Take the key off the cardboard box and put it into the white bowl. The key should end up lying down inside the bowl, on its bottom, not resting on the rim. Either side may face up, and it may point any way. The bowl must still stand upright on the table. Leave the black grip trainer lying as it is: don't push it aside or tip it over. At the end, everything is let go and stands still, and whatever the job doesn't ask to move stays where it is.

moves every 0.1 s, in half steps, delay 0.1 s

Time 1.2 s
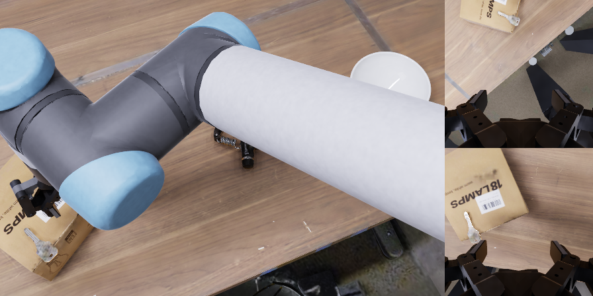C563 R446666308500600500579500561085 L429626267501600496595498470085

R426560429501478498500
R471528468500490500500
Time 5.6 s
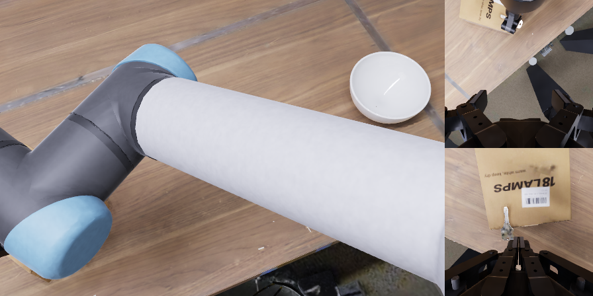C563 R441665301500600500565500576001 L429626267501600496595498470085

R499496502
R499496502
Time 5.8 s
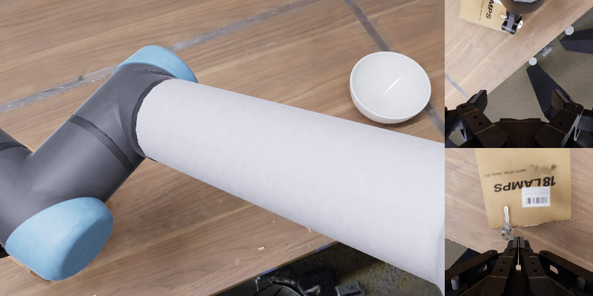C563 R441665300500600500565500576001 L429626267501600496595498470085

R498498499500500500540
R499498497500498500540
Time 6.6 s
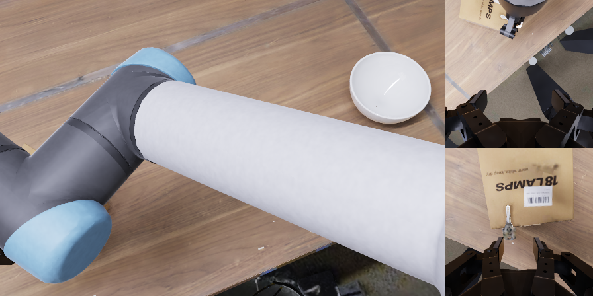C563 R441665300501600500564500577041 L429626267501600496595498470085

R498504495
R499504493
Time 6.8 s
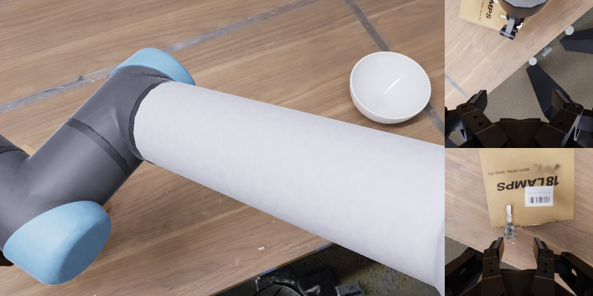C563 R441665299500600500564500577041 L429626267501600496595498470085

R499506493
R499506493500498500500
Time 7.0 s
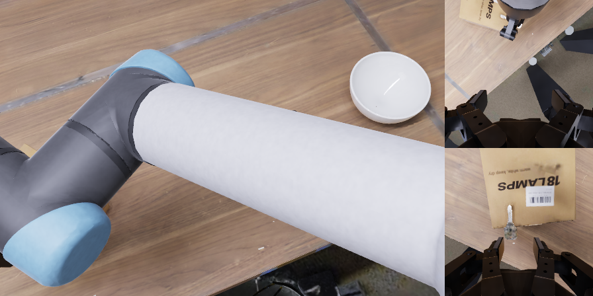C563 R440665299500600500564500577041 L429626267501600496595498470085

R498506495
R499506493
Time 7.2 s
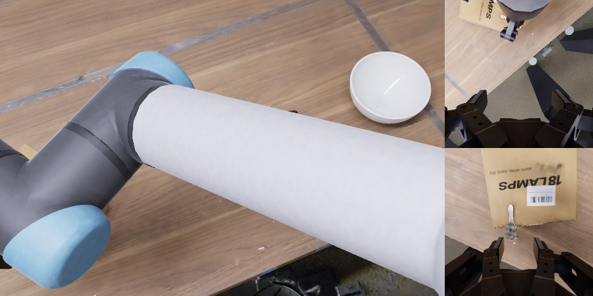C563 R440665299500600500564500577041 L429626267501600496595498470085

R499506493
R499508493500498500500
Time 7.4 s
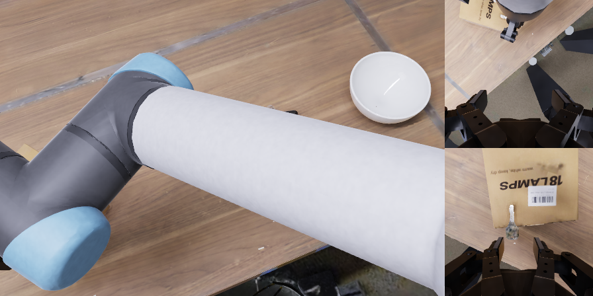C563 R440665298500600500564500577041 L429626267501600496595498470085

R500508496
R500510496
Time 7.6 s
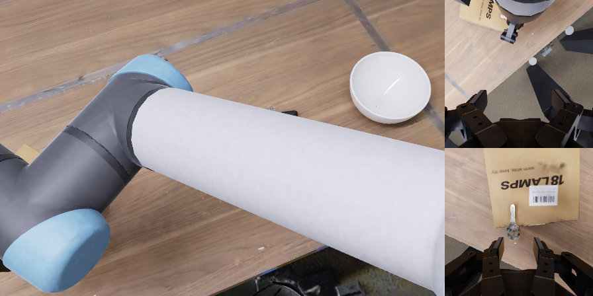C563 R440666298500600500563500577041 L429626267501600496595498470085

R501508494
R499510493498498499500
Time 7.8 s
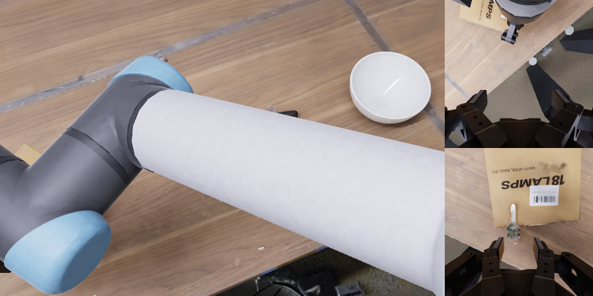C563 R440666298500600500563500578041 L429626267501600496595498470085

R501508494
R500508496
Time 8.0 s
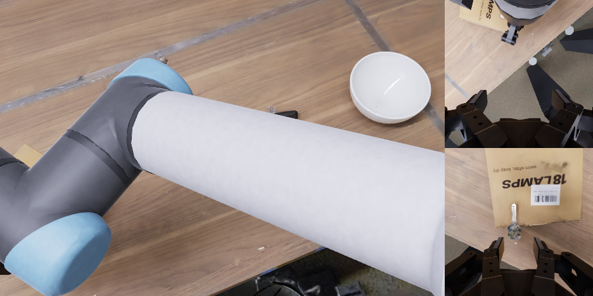C563 R440667297500600500563500578041 L429626267501600496595498470085

R500508496
R498508495501498498500
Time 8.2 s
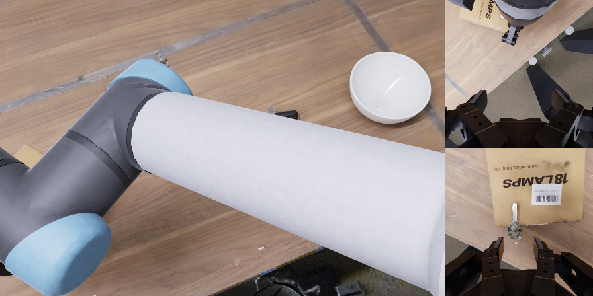C563 R440667297500600499563500578041 L429626267501600496595498470085

R499508493
R500508496
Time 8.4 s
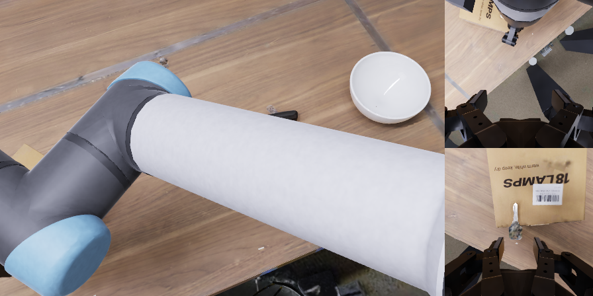C563 R440667297500600500562500578041 L429626267501600496595498470085

R500508496
R499508497
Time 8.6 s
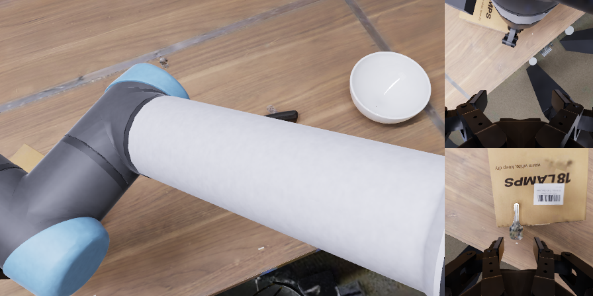C563 R440668296501600500562500578041 L429626267501600496595498470085

R500510496
R501510498
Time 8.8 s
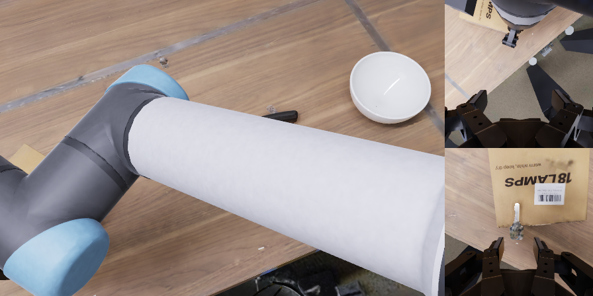C563 R440668296501600500562500578041 L429626267501600496595498470085

R501510498
R499510497500498500500
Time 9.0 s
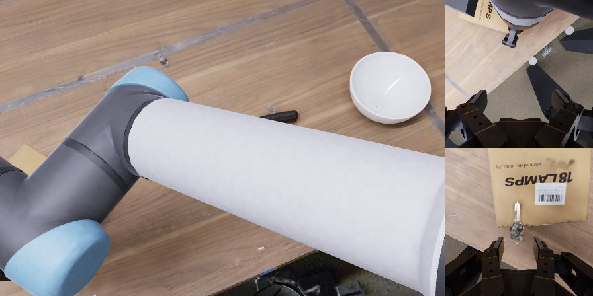C563 R440669296501600500562500579041 L429626267501600496595498470085

R500510496
R502510496
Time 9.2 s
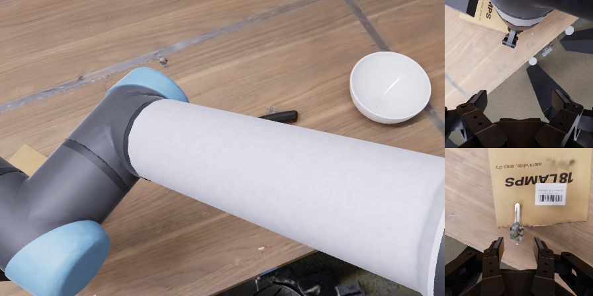C563 R439669296500600500562500579041 L429626267501600496595498470085

R502510496
R501510498
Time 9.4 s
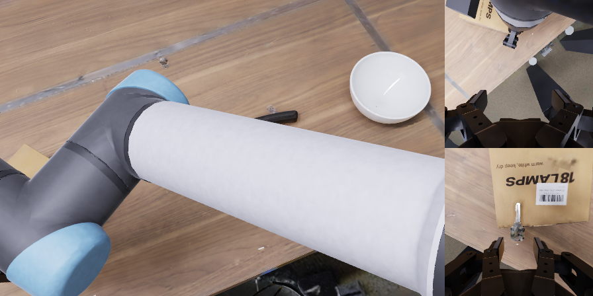C563 R440670296500600500561500579041 L429626267501600496595498470085

R499510497
R501510498
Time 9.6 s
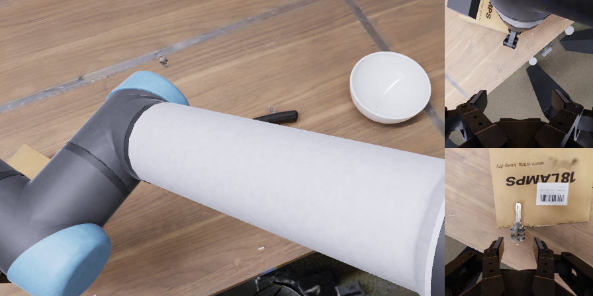C563 R439670296500600500561500579041 L429626267501600496595498470085

R502510496
R501510498
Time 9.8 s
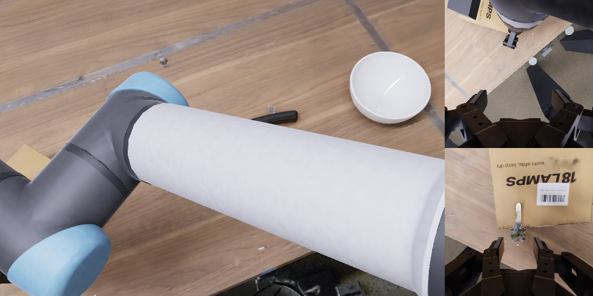C563 R439670296500600500561500579041 L429626267501600496595498470085

R501510498
R501510498
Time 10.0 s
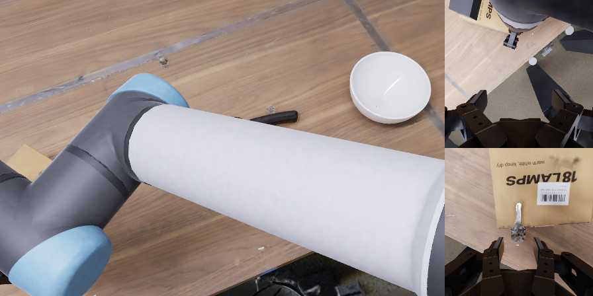C563 R439671296500600500561500579041 L429626267501600496595498470085

R501510498
R501510498
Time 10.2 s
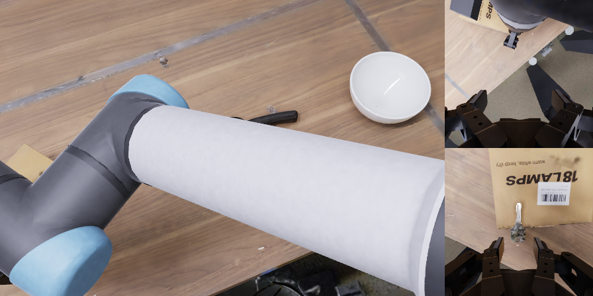C563 R439671296500600500561500579041 L429626267501600496595498470085

R501510498
R501510498
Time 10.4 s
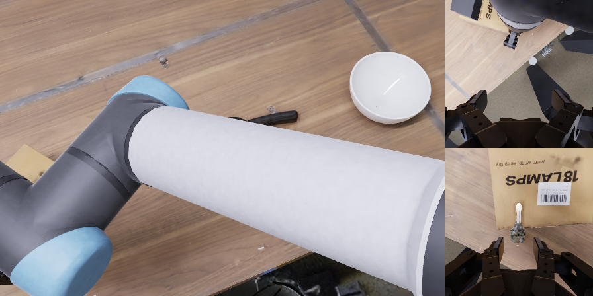C563 R439672296500600500561500579041 L429626267501600496595498470085

R501512498
R501512498
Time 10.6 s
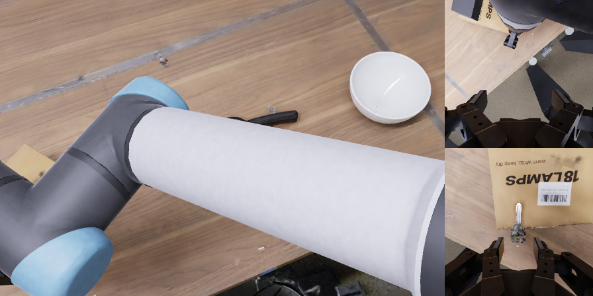C563 R439672296500600500561500579041 L429626267501600496595498470085

R501510498
R501510498
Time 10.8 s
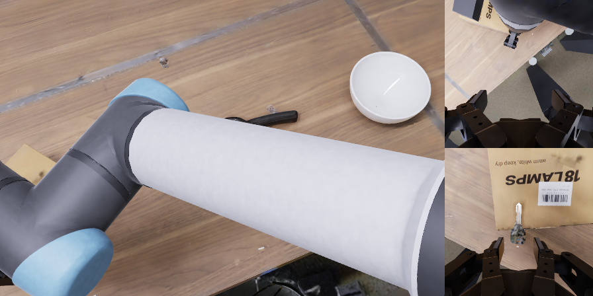C563 R439673296500600500561500579041 L429626267501600496595498470085

R501510498
R501512498
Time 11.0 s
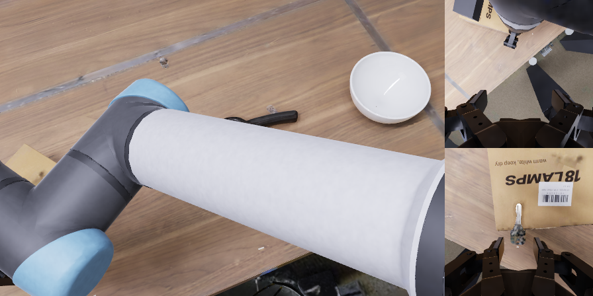C563 R439673296500600500561500579041 L429626267501600496595498470085

R501510498
R501512498
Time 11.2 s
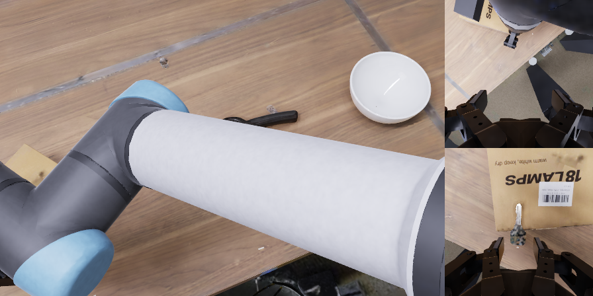C563 R439674296500600500561500579041 L429626267501600496595498470085

R501510498
R501512498
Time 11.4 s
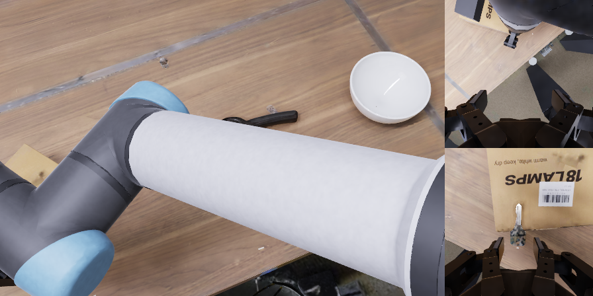C563 R439674296500600500561500579041 L429626267501600496595498470085

R501510498
R503512497
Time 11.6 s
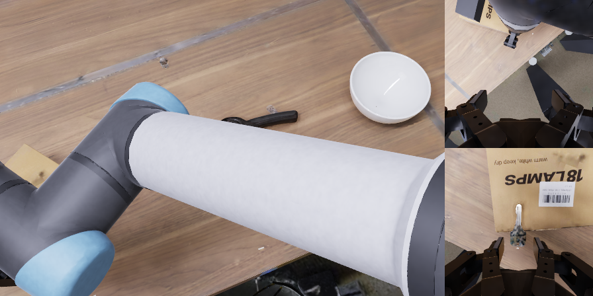C563 R439675296500600500561500579041 L429626267501600496595498470085

R503510497
R501510498
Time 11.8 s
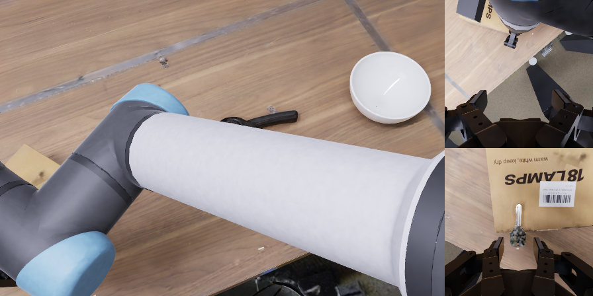C563 R439675296500600500561500579041 L429626267501600496595498470085

R500510500
R501510498
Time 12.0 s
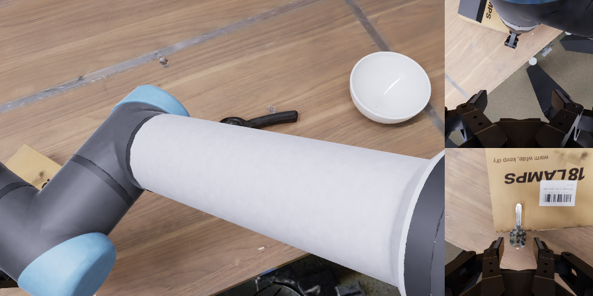C563 R439676295501600500561500579041 L429626267501600496595498470085

R501510498
R501508498
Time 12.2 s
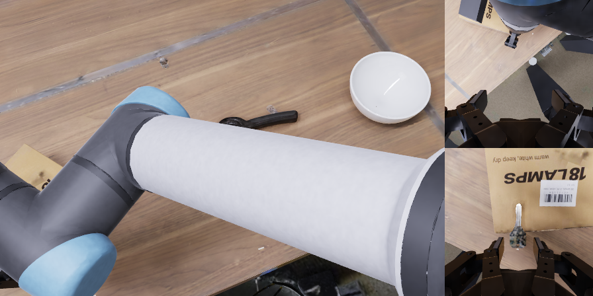C563 R439676295500600500561500579041 L429626267501600496595498470085

R500506500
R501504498
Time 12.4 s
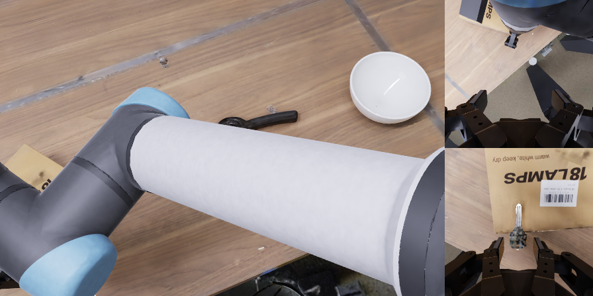C563 R439677295500600500561500579041 L429626267501600496595498470085

R501504498
hold
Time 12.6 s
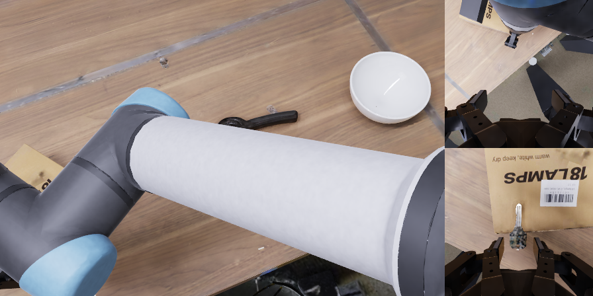C563 R440677295501600500561500579041 L429626267501600496595498470085

hold
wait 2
R500500500500500500460
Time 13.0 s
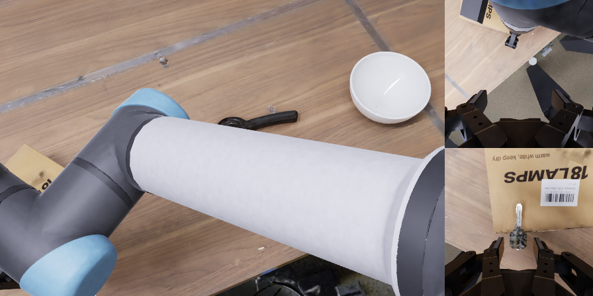C563 R440677295501600500561500579041 L429626267501600496595498470085

R500500500500500500460
R500500500500500500460
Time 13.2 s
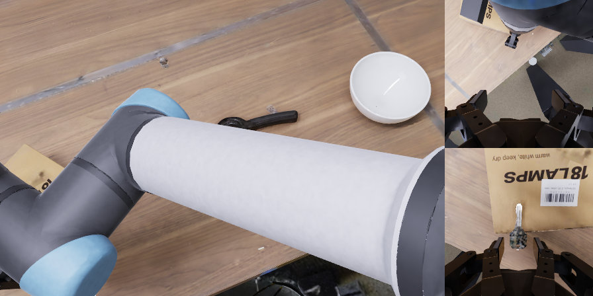C563 R440677295501600500561500579033 L429626267501600496595498470085

R500500500500500500473
R500500500500500500478
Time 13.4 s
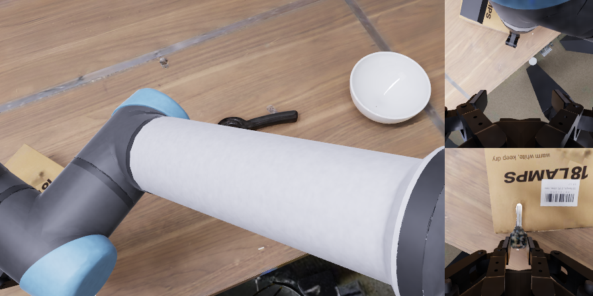C563 R440677295501600500561500579022 L429626267501600496595498470085

R500500500500500500478
R500500500500500500478
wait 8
R500476500
R500450500
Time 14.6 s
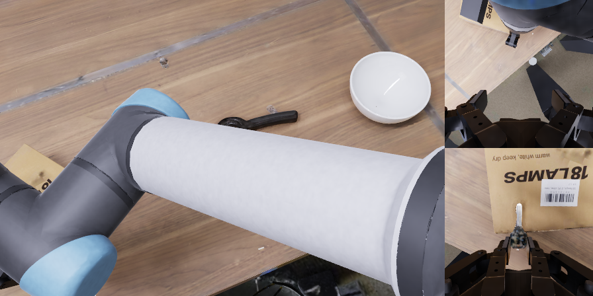C563 R440677295501600500561500579022 L429626267501600496595498470085

R518430510
R532426521
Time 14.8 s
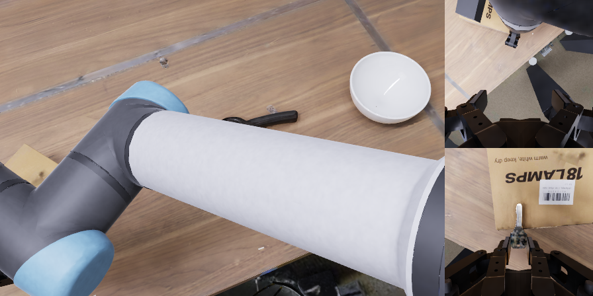C563 R440673295501600500561500579022 L429626267501600496595498470085

R529450519
R513474510
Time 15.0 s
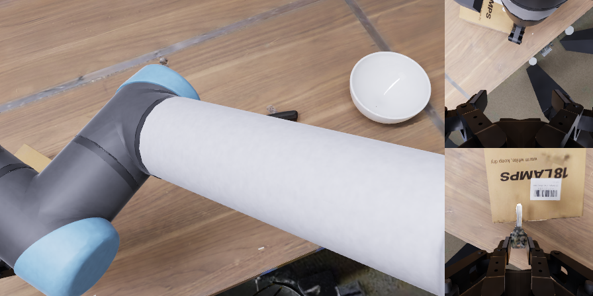C563 R444665297501600500561500579022 L429626267501600496595498470085

R501494503
R501494503
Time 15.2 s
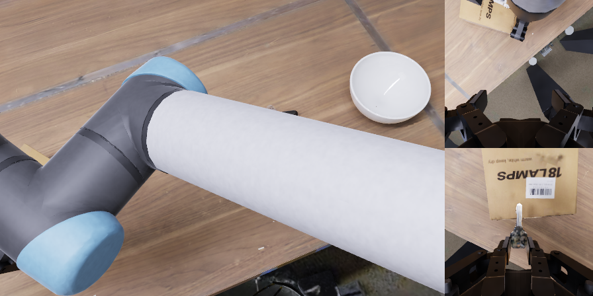C563 R444665297501600500561500579022 L429626267501600496595498470085

R501494503
R499496502
hold
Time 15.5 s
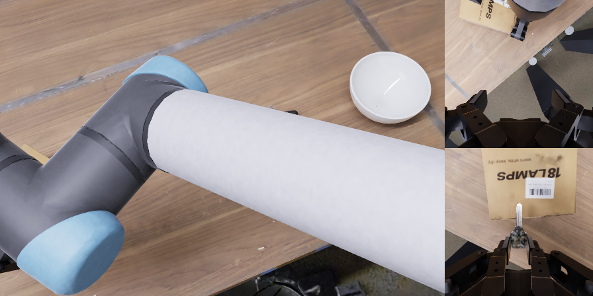C563 R444665298501600500561500579022 L429626267501600496595498470085

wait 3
R504500511
R520502539
R544506578
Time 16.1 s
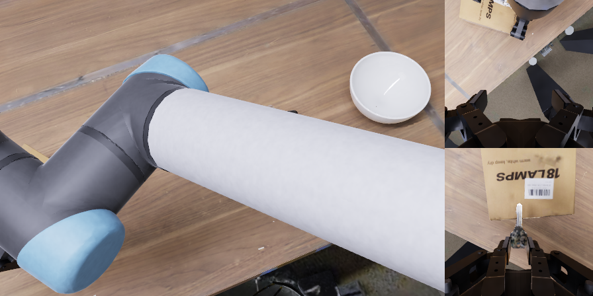C563 R445665300501600500561500579022 L429626267501600496595498470085

R571512618
R600516646
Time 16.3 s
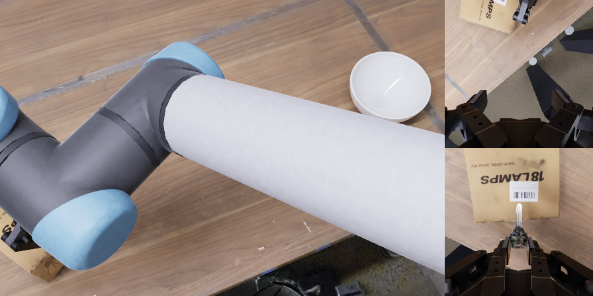C563 R449665307501600500561500579022 L429626267501600496595498470085

R630518668
R661520677
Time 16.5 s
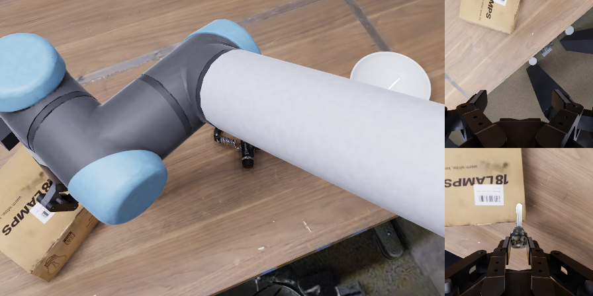C563 R458667320501600500561500579022 L429626267501600496595498470085

R689522678
R713524667
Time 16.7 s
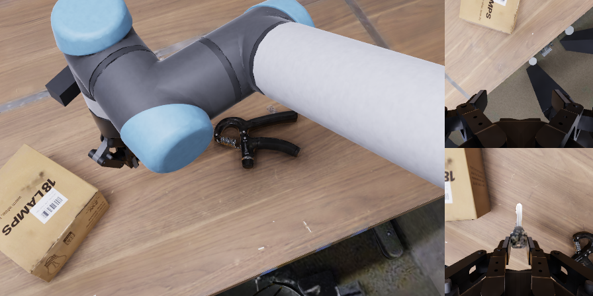C563 R473668337501600500561500579022 L429626267501600496595498470085

R735524651
R748524628
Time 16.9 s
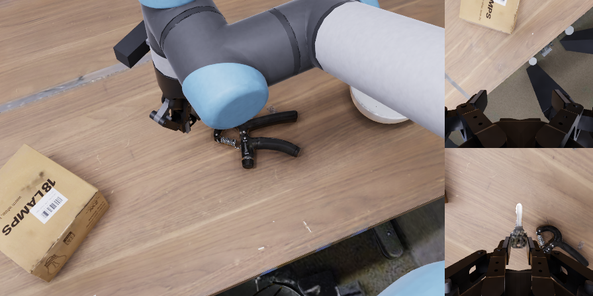C563 R493670352501600500561500579022 L429626267501600496595498470085

R754524602
R749524576
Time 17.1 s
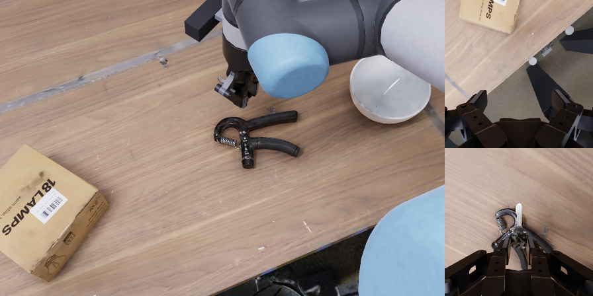C563 R515672364500600500561500579022 L429626267501600496595498470085

R736522550
R716518529
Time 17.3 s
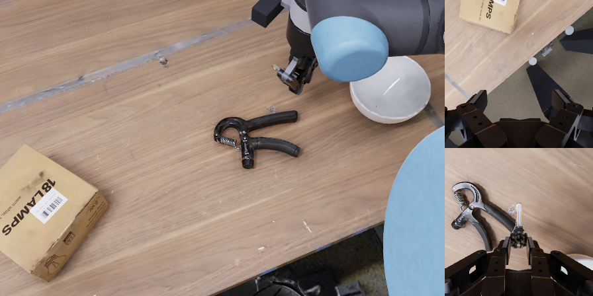C563 R538674370500600500561500579022 L429626267501600496595498470085

R691516511
R658514499
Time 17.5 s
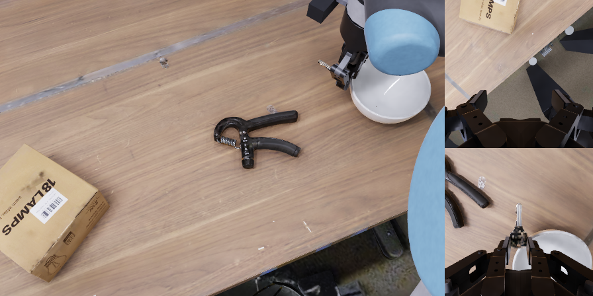C563 R557676373500600500561500579022 L429626267501600496595498470085

R614512493
R569508493
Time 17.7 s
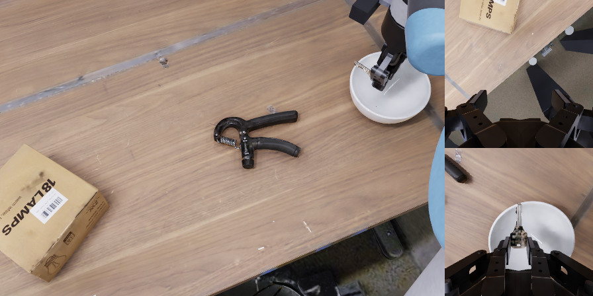C563 R574677373500600500561500579022 L429626267501600496595498470085

R530504496
R508502497
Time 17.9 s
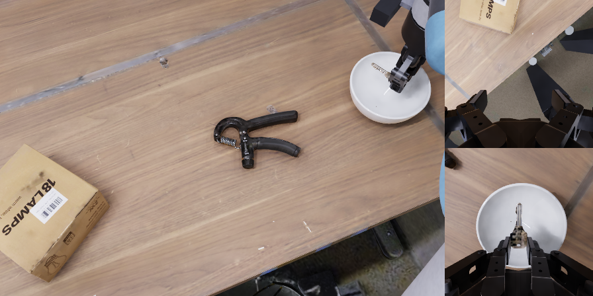C563 R577678373500600500561500579022 L429626267501600496595498470085

hold
hold
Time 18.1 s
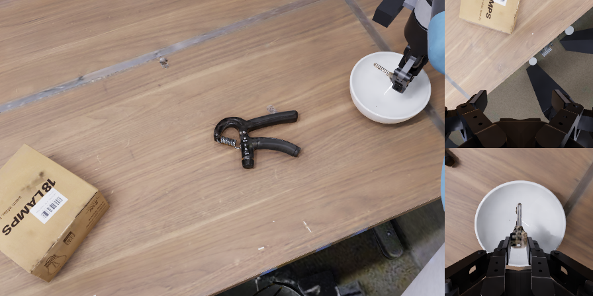C563 R577678372500600500561500579022 L429626267501600496595498470085

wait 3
R502526501
R505574504
R506594502
